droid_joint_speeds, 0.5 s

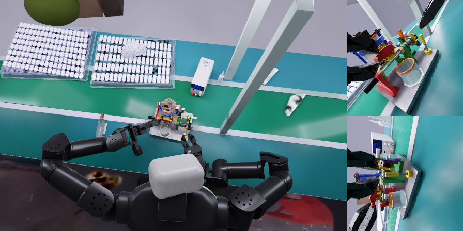R joints -56 -52 112 -129 114 10 65, 374 -56 140, 80 30 -53, -33 94 3, 20. L joints -82 64 -126 -113 -54 13 4, 453 109 150, 54 -68 -49, 15 66 -74, 19. Camera 49 -5 1389, 34 2 -94, 5 -100 0

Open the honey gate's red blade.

[0.00, 0.00, 0.00, 0.00, 0.00, 0.00, 0.00, 0.78, -0.17, 0.02, -0.01, -0.28, -0.18, 0.02, -0.57, 0.81]
